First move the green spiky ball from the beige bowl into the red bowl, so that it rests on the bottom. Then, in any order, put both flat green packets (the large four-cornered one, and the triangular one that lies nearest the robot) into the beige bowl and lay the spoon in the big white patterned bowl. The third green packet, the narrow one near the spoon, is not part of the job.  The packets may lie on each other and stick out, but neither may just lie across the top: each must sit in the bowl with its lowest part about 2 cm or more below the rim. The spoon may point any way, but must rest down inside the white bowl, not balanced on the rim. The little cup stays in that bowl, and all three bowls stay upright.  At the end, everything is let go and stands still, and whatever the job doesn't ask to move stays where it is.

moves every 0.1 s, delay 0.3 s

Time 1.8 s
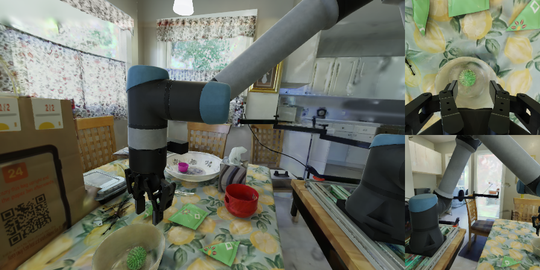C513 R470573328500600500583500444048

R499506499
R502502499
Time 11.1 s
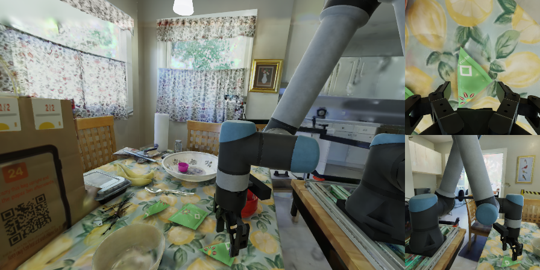C513 R520592337501600500532499405068

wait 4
R499505499
R499510499
R499518499
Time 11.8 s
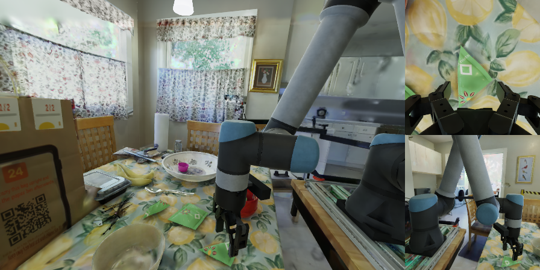C513 R520592337501600500532499405068

R499521499
R500519499
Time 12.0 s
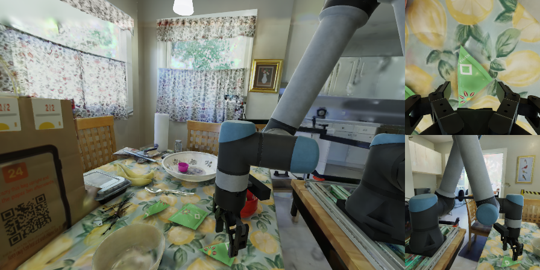C513 R520593336501600500532500405068

R500514500
R500507500
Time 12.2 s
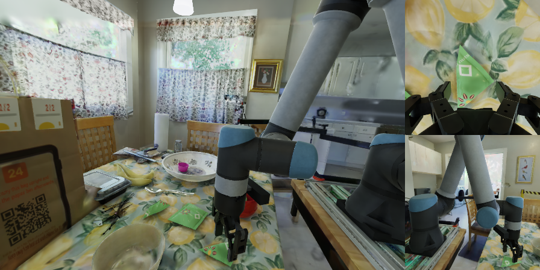C513 R520597336500600500532500405068

R501503500
hold
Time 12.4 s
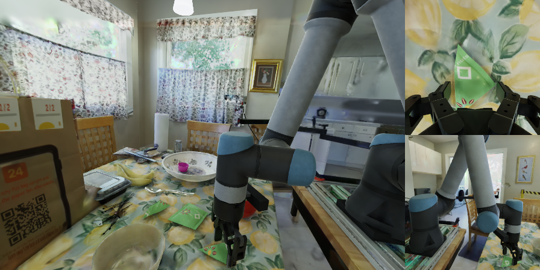C513 R520599336500600500532500405068

hold
R500500500500500500468
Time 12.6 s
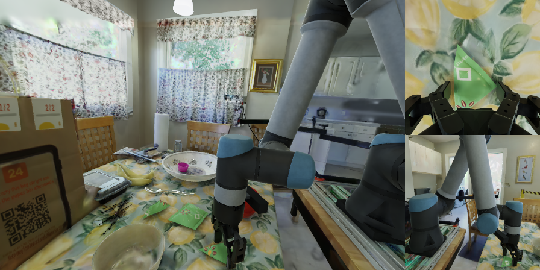C513 R520600336500600500532500405068

R500500501500500500468
R500500501500500500470
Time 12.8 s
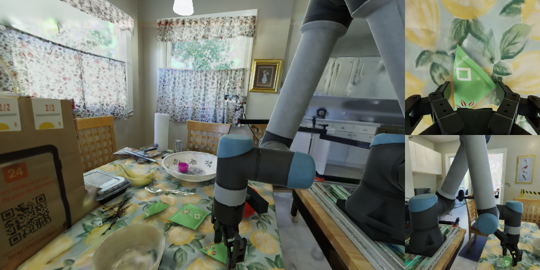C513 R520600336500600500532500405068

R500500500500500500486
R501498500500501500488
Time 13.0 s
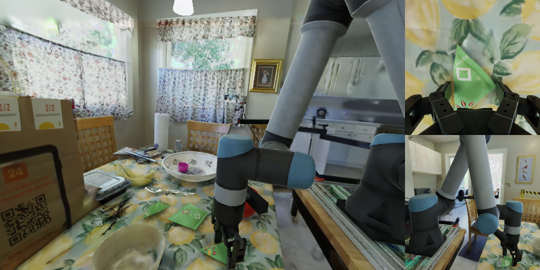C513 R520600336500600500532500405051

R501500500500501500488
R501498500500500500488
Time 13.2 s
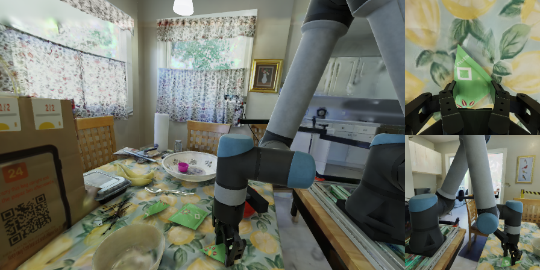C513 R520599336500600500532500405049

hold
hold
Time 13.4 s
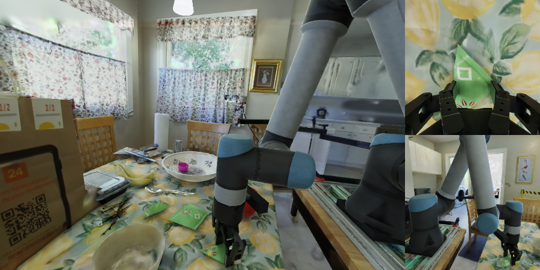C513 R520599336500600500532500405049

R501493501
R501486501
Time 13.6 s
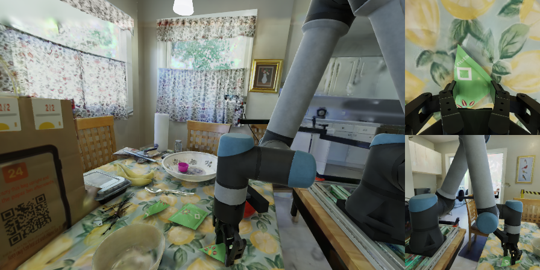C513 R520599336500600500532500405049

R496467500500498500490
R491453498500496500490
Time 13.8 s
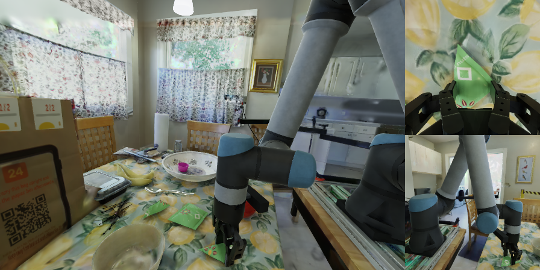C513 R520599336500600500532500405049

R471448493500492501490
R456454489500489501490
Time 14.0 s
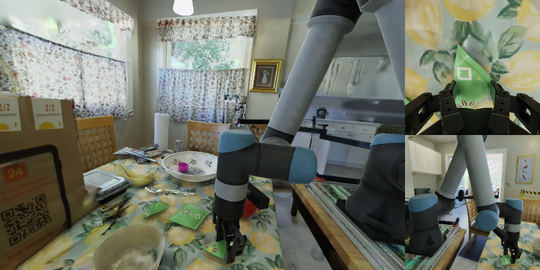C513 R520595336501600500533499405049

R438472484500486501490
R431485482500485500490
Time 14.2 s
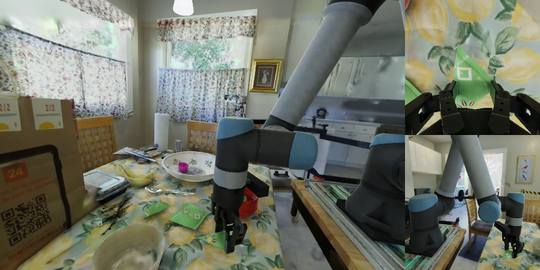C513 R516585335501600500536499407049

R426498481500485500490
R426500481500485500490
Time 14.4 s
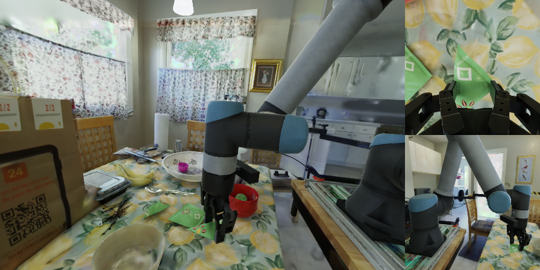C513 R506578333500600500544500410048

R433503482500488500490
R438504483500490500490
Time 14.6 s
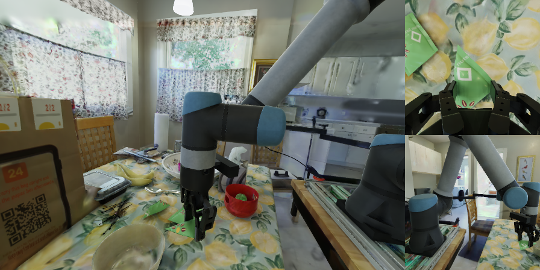C513 R492578330500600500552500415048

R458507488500495500490
R473508492
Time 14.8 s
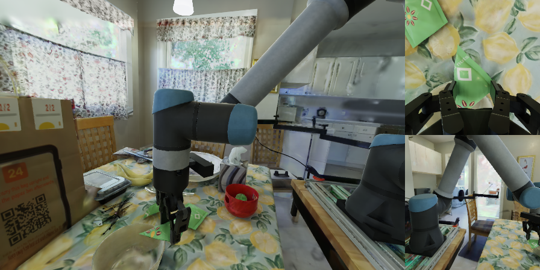C513 R479578326500600500560500420048

R491506496
R496503498
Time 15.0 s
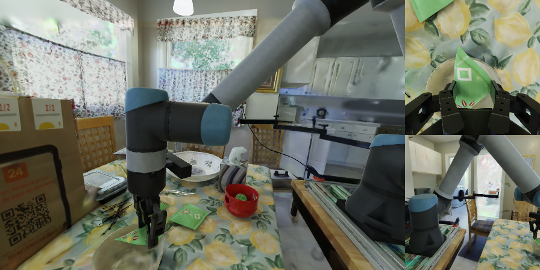C513 R469579324500600500563500422048

hold
hold
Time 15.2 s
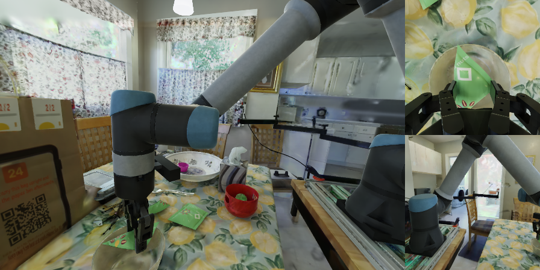C513 R467580323500600500563500422048

R500509499
R500517498
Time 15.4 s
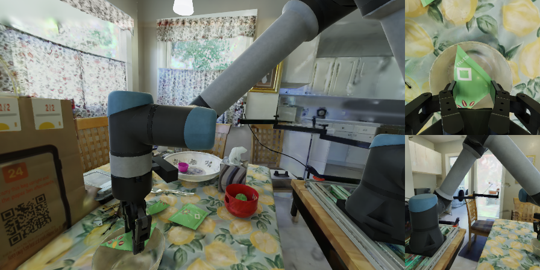C513 R467580323500600500563500422048

R500527498
R501531499
R501527500
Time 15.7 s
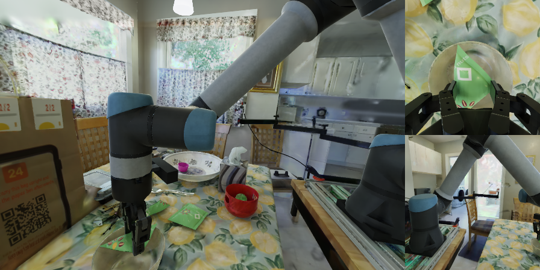C513 R467583323500600500563500422048

R502520500
R502510500
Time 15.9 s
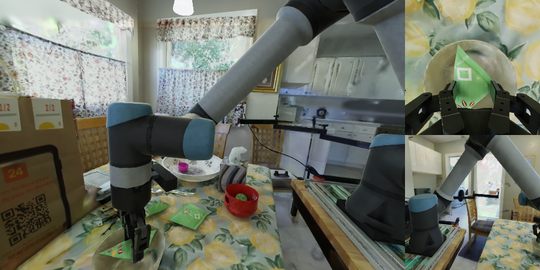C513 R467588323500600500563500422048

R502506500
R501503500500500499514
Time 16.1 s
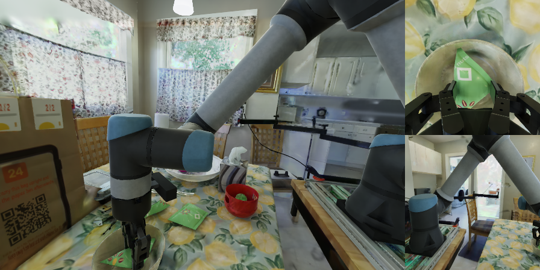C513 R467591323500600500563500422048

R501503500500500499514
R501502500500500500514
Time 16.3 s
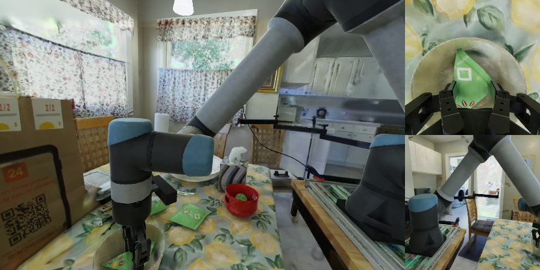C513 R467592323500600500563500422048

R501501500500500500505
hold
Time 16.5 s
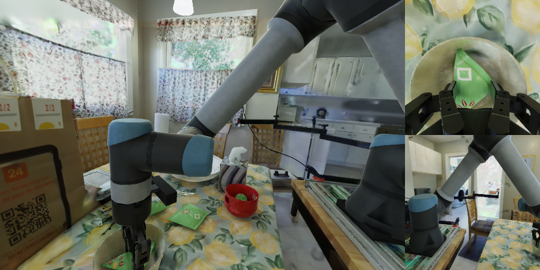C513 R467593323500600500563500422057

hold
hold
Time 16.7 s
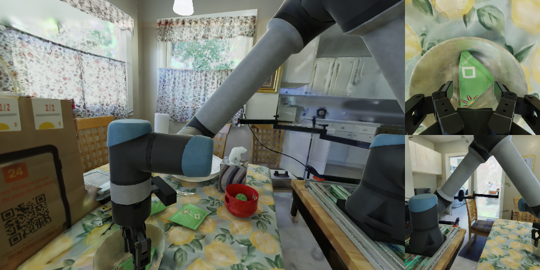C513 R467593323500600500563500422062

R500492500
R500485500
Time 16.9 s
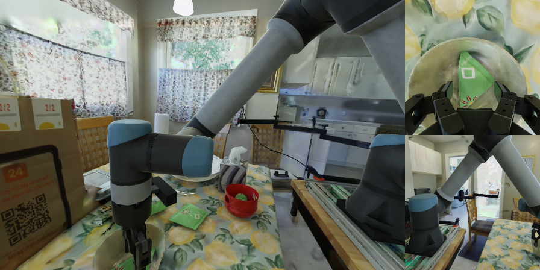C513 R467593323500600500563499422062

R503470505
R505460511500498501500
